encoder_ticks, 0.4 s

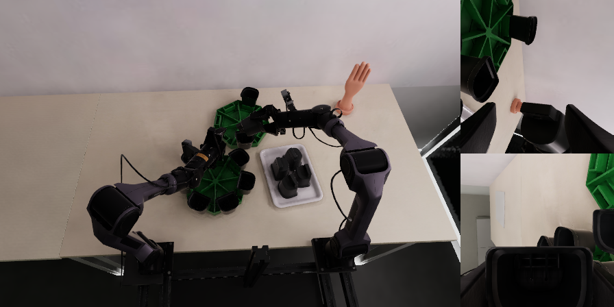R joints 9 115 -77 79 61 -31, 411 -56 219, 20 90 -40, 3 -41 -91, 74. L joints -41 89 -38 -24 -29 -79, 359 70 199, 84 -45 -31, 33 -2 94, 62. Camera -178 41 1010, 50 0 -86, -1 -100 -1
2153,3360,1176,2943,2744,1695,74,1577,3057,1615,1777,1719,1151,62

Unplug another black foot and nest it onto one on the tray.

2176,3342,1228,3035,2758,1725,57,1543,3021,1657,1792,1610,1071,62
